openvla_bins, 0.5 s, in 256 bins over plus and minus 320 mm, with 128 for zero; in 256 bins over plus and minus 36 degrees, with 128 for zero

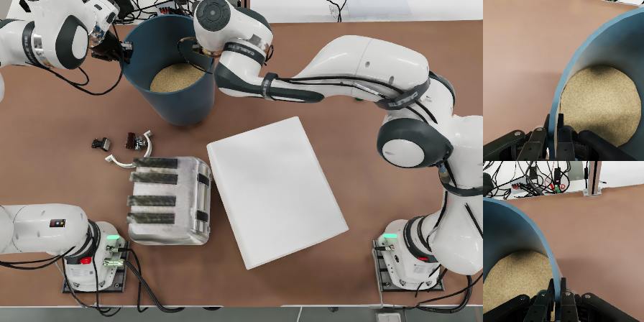R -89 -343 927, -9 -14 99, 99 3 10, 11. L -373 -323 925, 10 7 99, 99 -10 -10, 11. Camera 1047, -1 -35 -94

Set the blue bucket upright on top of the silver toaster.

128 128 128 128 128 128 0 128 128 128 128 128 128 0
